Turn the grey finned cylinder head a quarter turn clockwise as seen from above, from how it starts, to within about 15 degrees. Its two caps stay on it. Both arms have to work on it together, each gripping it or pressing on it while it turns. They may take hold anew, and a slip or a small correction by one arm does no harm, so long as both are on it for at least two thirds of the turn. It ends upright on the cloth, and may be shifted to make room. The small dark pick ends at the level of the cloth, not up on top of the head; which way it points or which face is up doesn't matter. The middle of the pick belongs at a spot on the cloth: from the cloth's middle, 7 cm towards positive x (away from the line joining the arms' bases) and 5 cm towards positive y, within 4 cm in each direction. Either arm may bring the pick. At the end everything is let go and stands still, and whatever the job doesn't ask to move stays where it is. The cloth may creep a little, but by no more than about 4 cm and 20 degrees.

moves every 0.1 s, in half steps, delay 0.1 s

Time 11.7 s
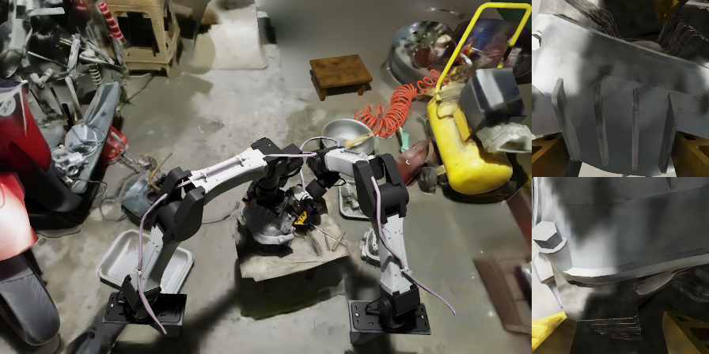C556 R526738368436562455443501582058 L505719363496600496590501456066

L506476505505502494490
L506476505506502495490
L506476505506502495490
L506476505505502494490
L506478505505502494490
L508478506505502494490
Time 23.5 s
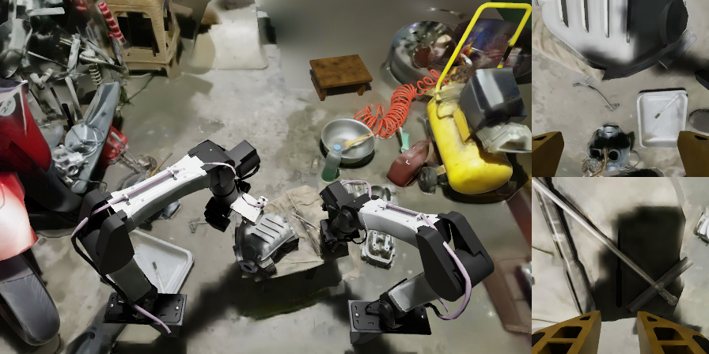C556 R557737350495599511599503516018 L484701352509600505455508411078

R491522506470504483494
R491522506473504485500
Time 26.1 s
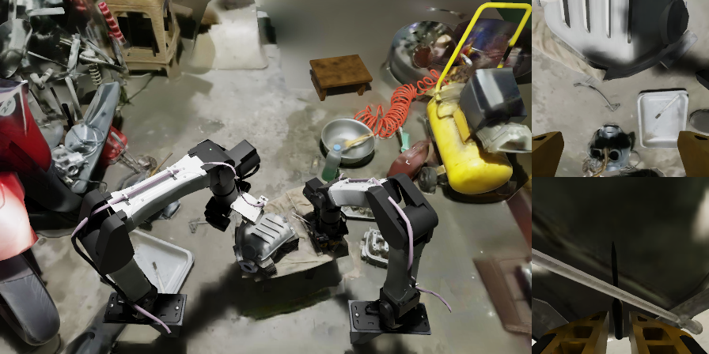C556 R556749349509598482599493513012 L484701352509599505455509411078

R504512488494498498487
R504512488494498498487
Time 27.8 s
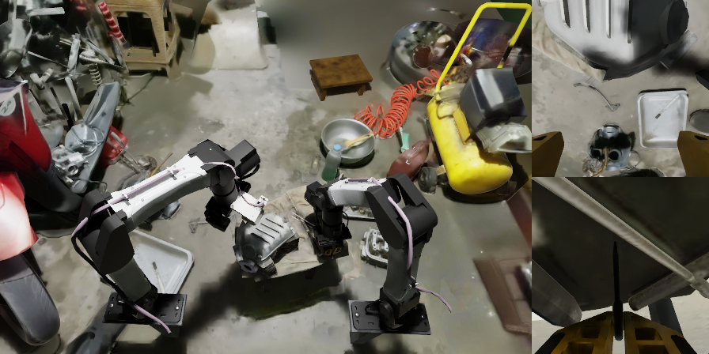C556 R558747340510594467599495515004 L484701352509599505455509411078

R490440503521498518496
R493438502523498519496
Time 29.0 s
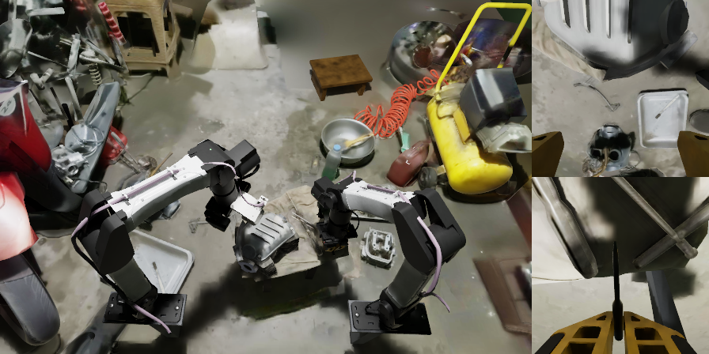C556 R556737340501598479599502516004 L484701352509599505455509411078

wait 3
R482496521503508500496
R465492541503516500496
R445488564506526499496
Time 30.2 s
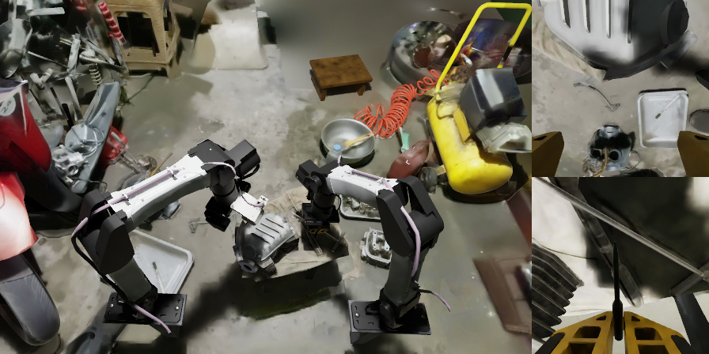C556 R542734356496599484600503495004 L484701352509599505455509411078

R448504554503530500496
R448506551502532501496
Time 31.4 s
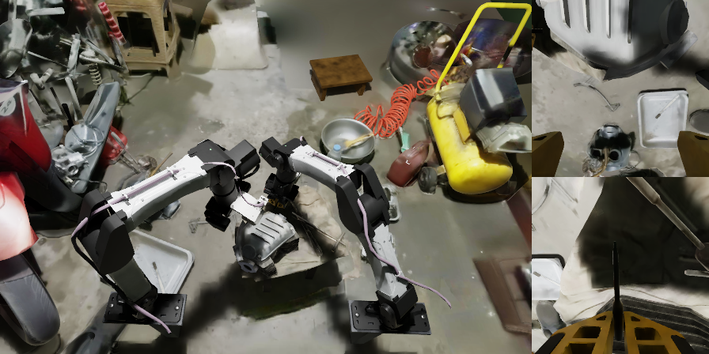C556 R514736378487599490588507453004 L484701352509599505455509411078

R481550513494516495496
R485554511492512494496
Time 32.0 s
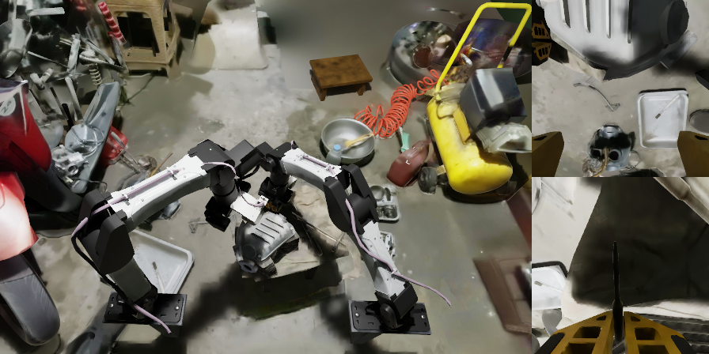C556 R512743378489598487586503448004 L484701352509599505455509411078

R492538507496504495496
R495532506498504496496
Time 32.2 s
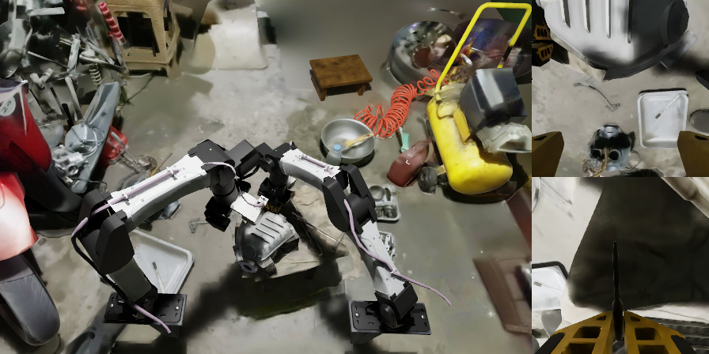C556 R511744378489598486586502448004 L484701352509599505455509411078

R495530506
R492530507498504496496
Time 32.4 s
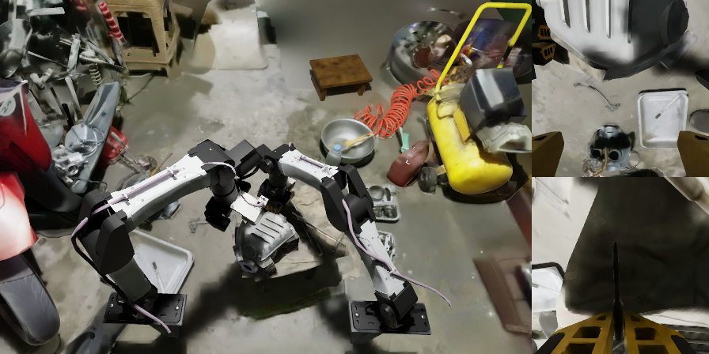C556 R511745378490598485586501448004 L484701352509599505455509411078

R495536504496504495496
R492534507
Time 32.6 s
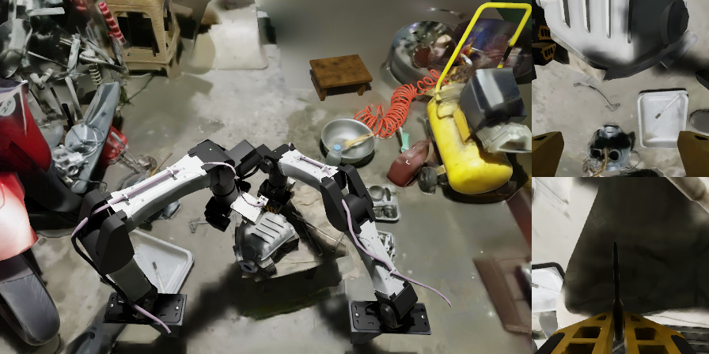C556 R511746378490598485586501448004 L484701352509599505455509411078

R495526506
R496518509
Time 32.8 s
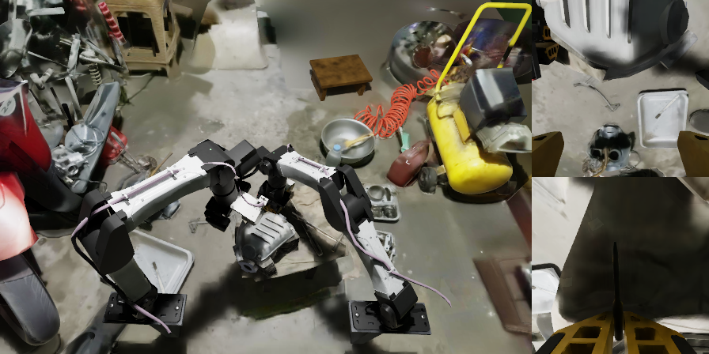C556 R511748377491598484586500448004 L484701352509599505455509411078

R496516509
R496518509
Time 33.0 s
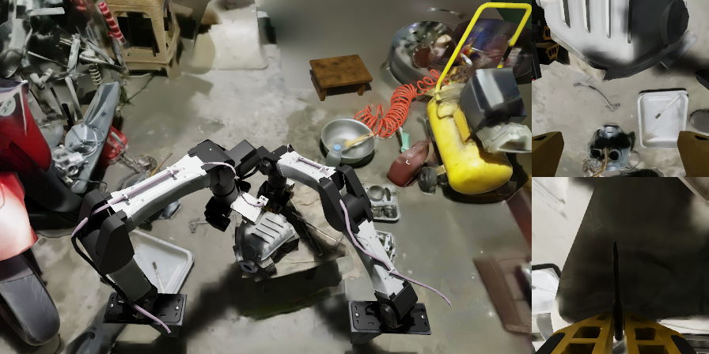C556 R511748377491598484586500448004 L484701352509599505455509411078

R496518509
R498516506
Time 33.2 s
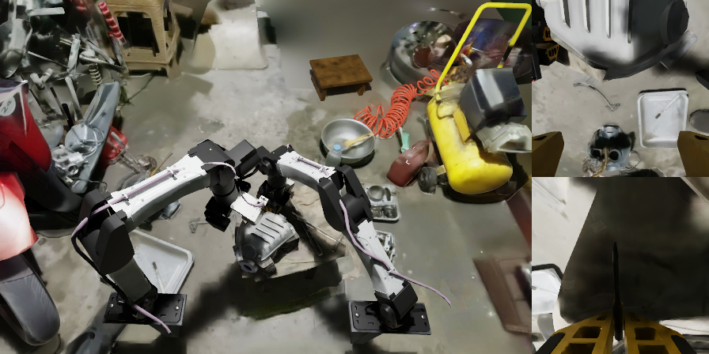C556 R511748378491598484585500448004 L484701352509599505455509411078

R499510504
R499504504
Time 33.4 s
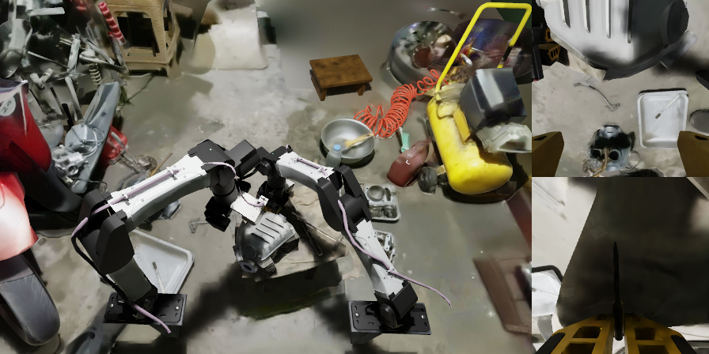C556 R511749378491598484585499447004 L484701352509599505455509411078

R499504502
R500504500
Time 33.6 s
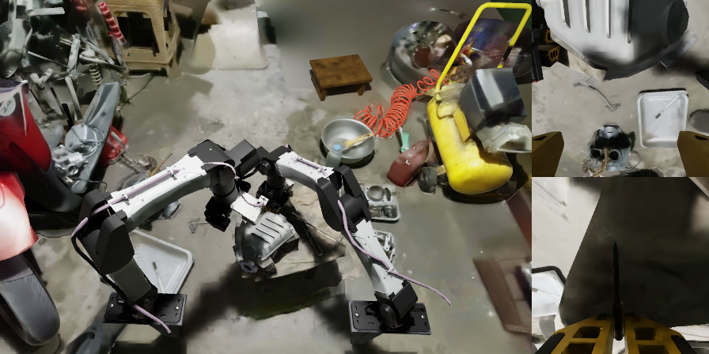C556 R510749378491598484585499447004 L484701352509599505455509411078

R500504500
hold
R501504498
hold
R502504497
R502504497
R502504497
R502502497498498499514
R502502497500498500513
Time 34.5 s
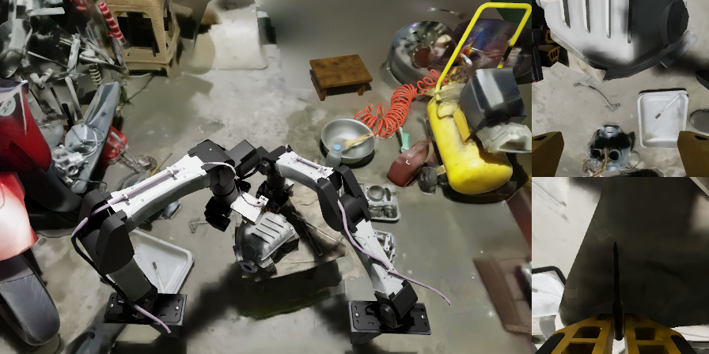C556 R510749378491598484585499447006 L484701352509599505455508411078

R501504498500500500509
hold
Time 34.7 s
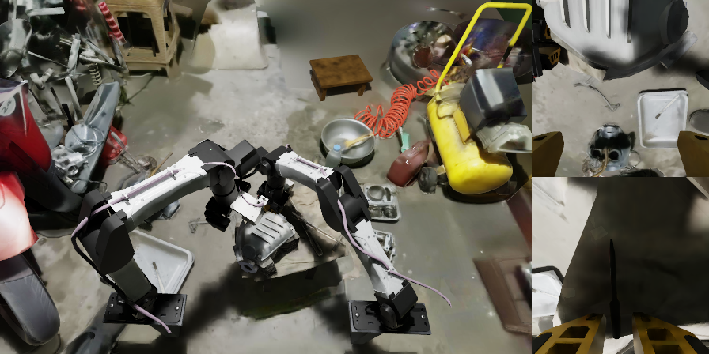C556 R511749378491598484585499447016 L484701352509599505455508411078

hold
R501504498
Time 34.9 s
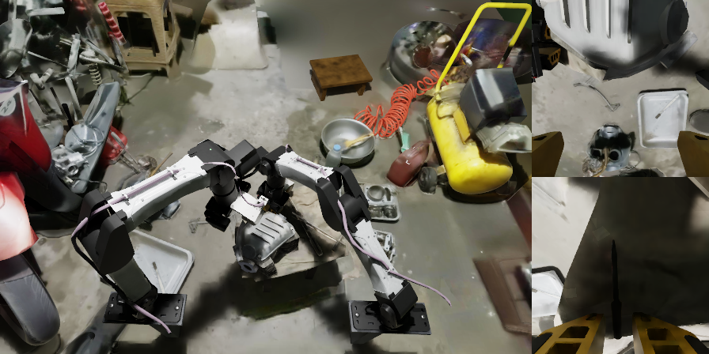C556 R510749378491598484585499447016 L484701352509599505455508411078

R504484501503500502500
R505464504505500504500
R506444509508502506500
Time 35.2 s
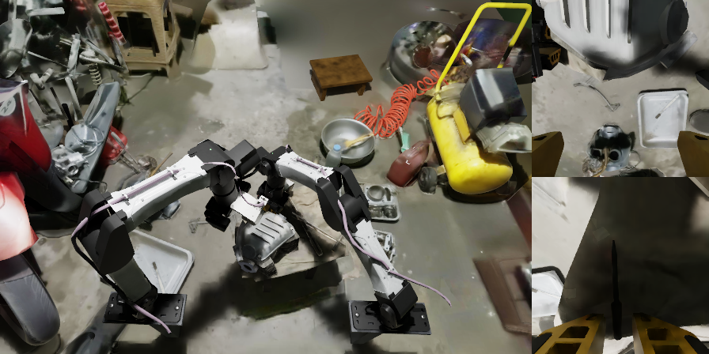C556 R510749378491598484585499447016 L484701352509599505455508411078

R508424513510502507500
R507402530511502508500
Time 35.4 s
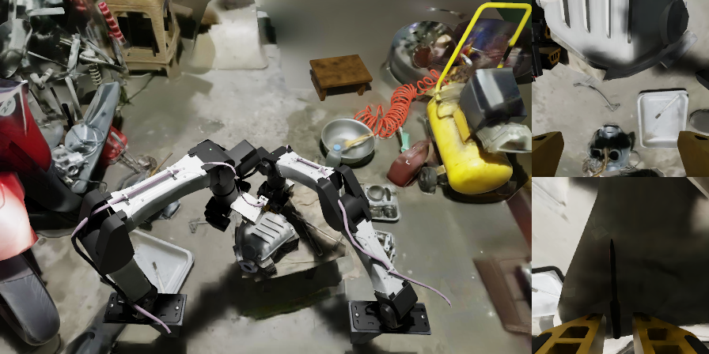C556 R511749378491598484585499447016 L484701352509599505455508411078

R504378548514502511500
R500358577517502515540
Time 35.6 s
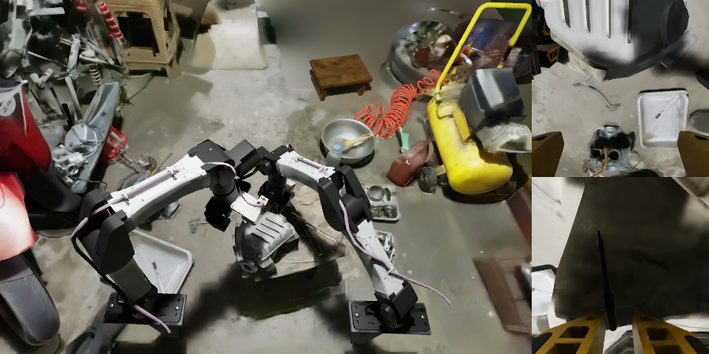C556 R512745378492598482585497447016 L484701352509599505455508411078

R502352596517502515540
R501400576514500511521
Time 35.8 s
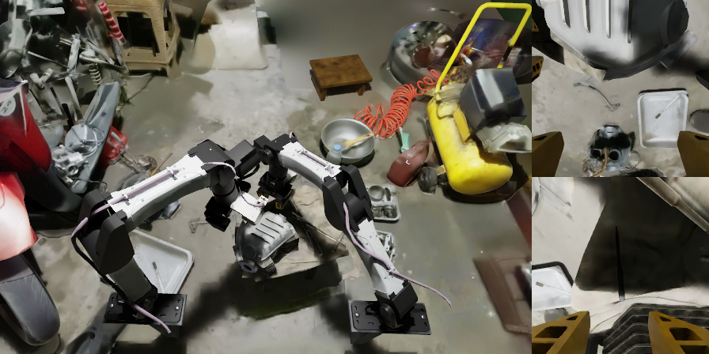C556 R512735382490598485584500446047 L484701352509599505455508411078

R504464542510498507500
R505494514
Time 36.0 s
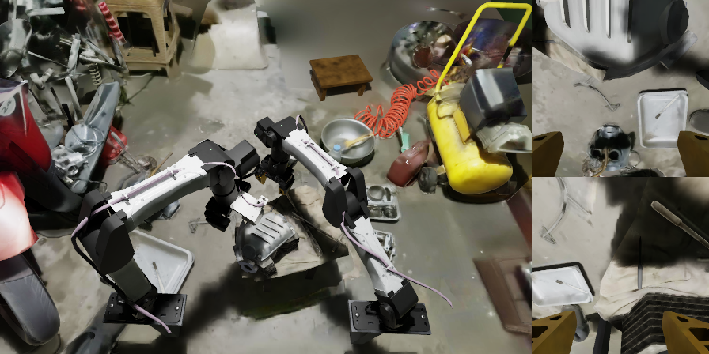C556 R511727389487599489584505445058 L484701352509599505455508411078

R505488506
R502482507
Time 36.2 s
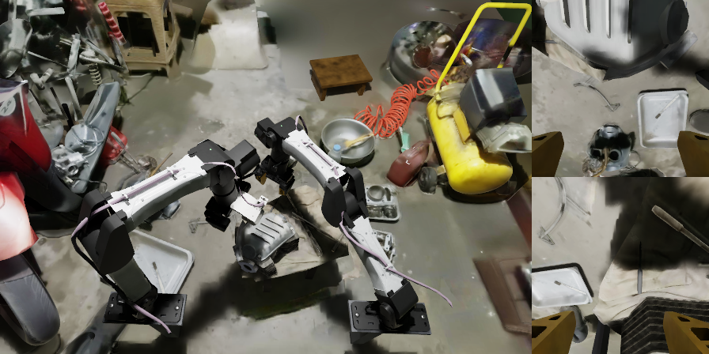C556 R512729389487599489584505446059 L484701352509599505455508411078

R502478507
R501480506
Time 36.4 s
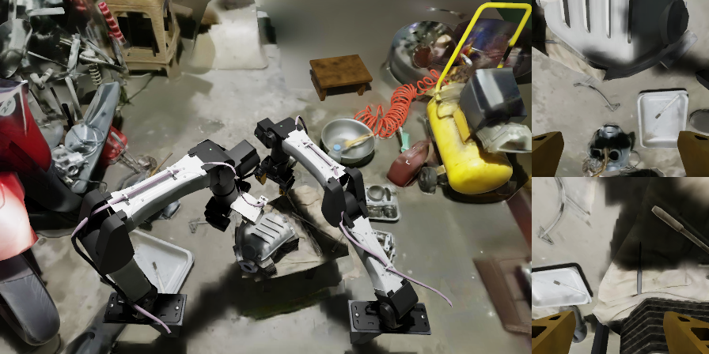C556 R512728389487599489584505446059 L484701352509599505455508411078

R501484506
R504490505
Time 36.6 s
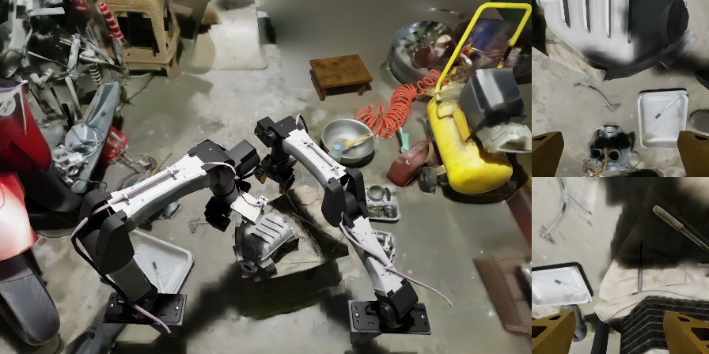C556 R511728389487599489585505447059 L484701352509599505455508411078

R502490504
R502490504
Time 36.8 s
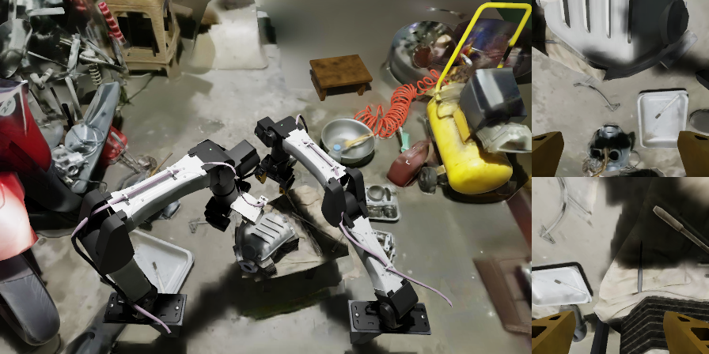C556 R512728390487599489585506447059 L484701352509599505455508411078

R500490503
R502492501
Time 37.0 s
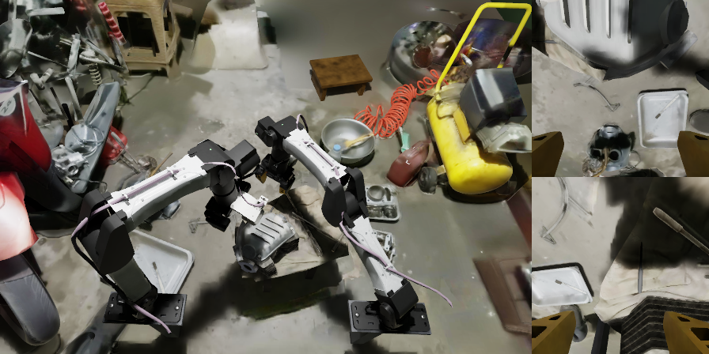C556 R512728390487599490584506447059 L484701352509599505455508411078

R500492500
R500492500
R500492500
R500492500
R500492500
R500492500
R500492500
R500494500
R500494500
R500496500
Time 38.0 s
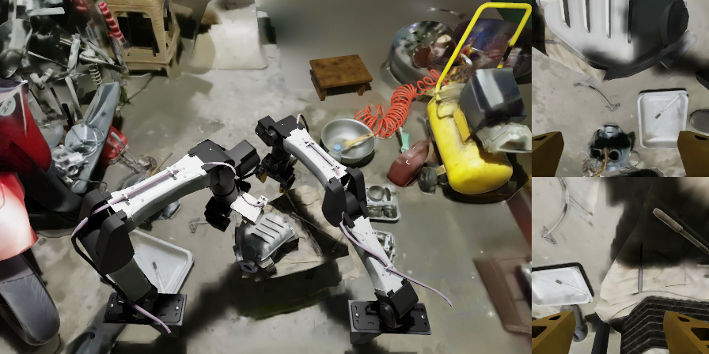C556 R512727390486599490584506447059 L484701352509599505455508411078

hold
hold
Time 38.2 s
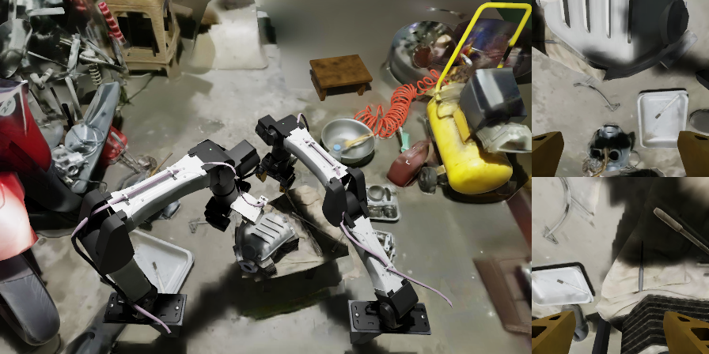C556 R512726390486599490584507447059 L484701352509599505455508411078

hold
hold
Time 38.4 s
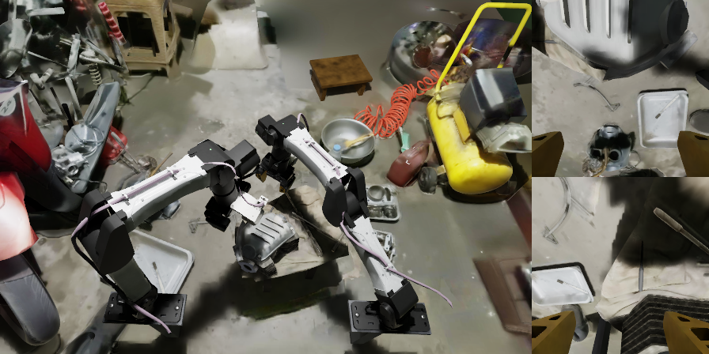C556 R512726390486599490584507447059 L484701352509599505455508411078

hold
hold
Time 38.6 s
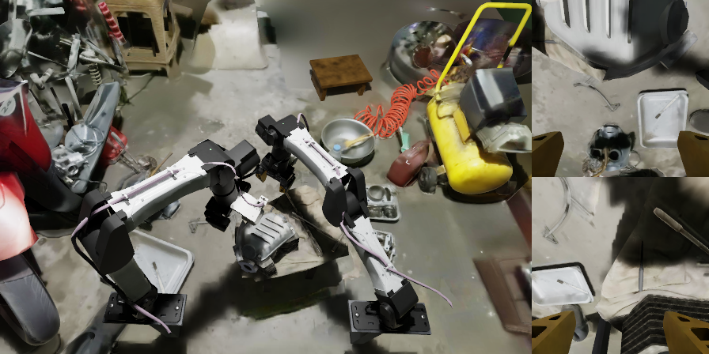C556 R512726390486599490584507447059 L484701352509599505455508411078

hold
hold
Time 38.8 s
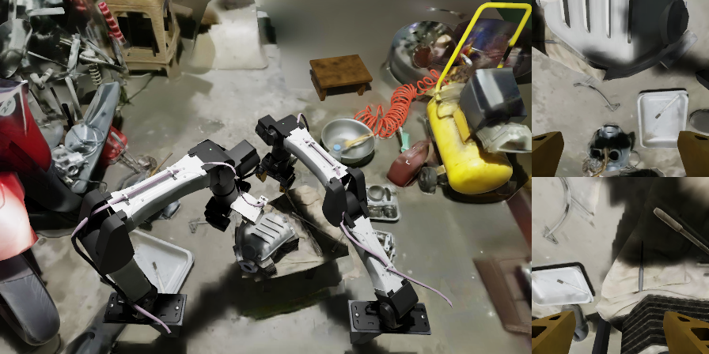C556 R512726390486599490584507447059 L484701352509599505455508411078

hold
hold
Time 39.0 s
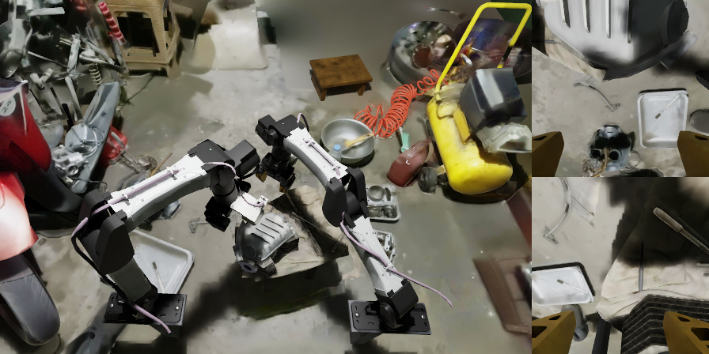C556 R512726390486599490584507447059 L484701352509599505455508411078

hold
hold
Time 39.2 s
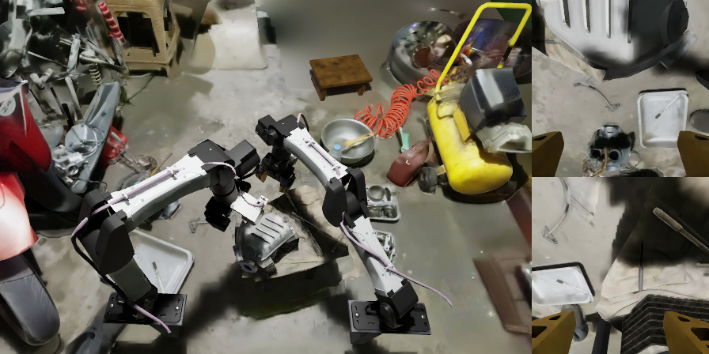C556 R512726390486599490584507447059 L484701352509599505455508411078

hold
hold
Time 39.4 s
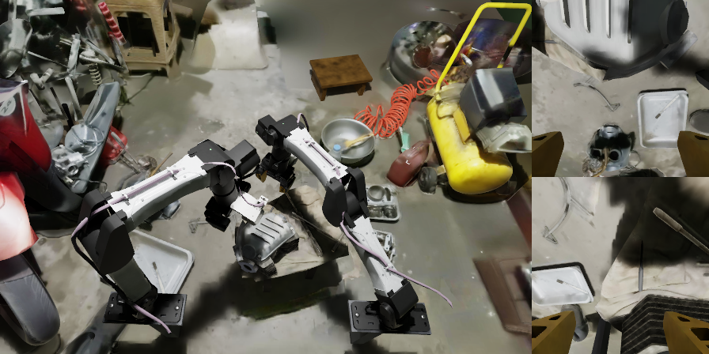C556 R512726390486599490584507447059 L484701352509599505455508411078

done
